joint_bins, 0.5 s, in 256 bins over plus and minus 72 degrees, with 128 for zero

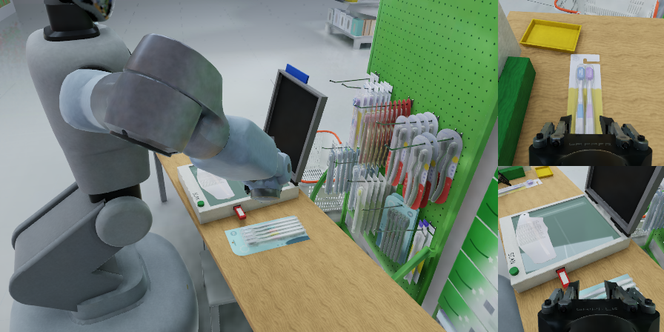R joints 102 20 -166 123 68 -1 -20, 360 -204 620, 33 61 -72, 88 -47 0, 37. L joints 67 16 27 -112 -100 -13 -9, 316 502 480, 57 2 -82, 5 -100 0, 42. Camera -36 -909 1229, 38 75 -54, 89 -45 0

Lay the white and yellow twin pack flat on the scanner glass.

128 128 128 128 128 128 128 93 129 120 125 133 132 131 126 102
